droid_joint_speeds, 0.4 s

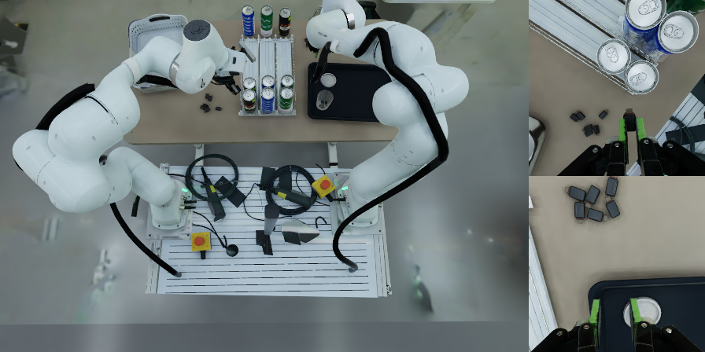R joints 14 8 2 -117 -1 125 24, 546 -242 87, 0 0 -100, -10 -100 0, 33. L joints -36 -29 -4 -141 -6 122 16, 328 115 194, 10 -15 -98, -81 -59 1, 13. Camera -242 6 1151, 24 0 -97, -1 -100 0

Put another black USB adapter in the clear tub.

[0.01, 0.42, -0.07, 0.52, 0.00, -0.11, 0.54, 0.61, -0.05, 0.24, -0.12, 0.32, -0.04, -0.02, -0.17, 1.00]
